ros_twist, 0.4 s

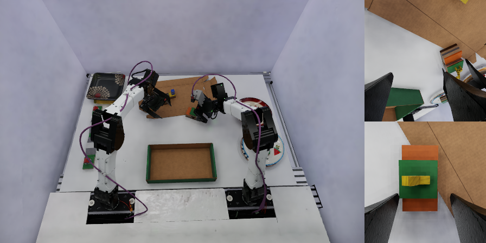R 440 -113 37, 33 64 -69, 92 -39 7, 74. L 425 76 95, 22 -26 -94, 71 -61 34, 76. Camera -158 4 953, 51 -2 -86, -3 -100 1

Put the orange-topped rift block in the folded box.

right_twist: {linear: {x: 0.001, y: 0.001, z: -0.001}, angular: {x: -0.01, y: -0.01, z: 0.01}}
right_gripper: {position: 0.074}
left_twist: {linear: {x: 0.000, y: 0.001, z: -0.001}, angular: {x: 0.00, y: 0.00, z: 0.00}}
left_gripper: {position: 0.076}
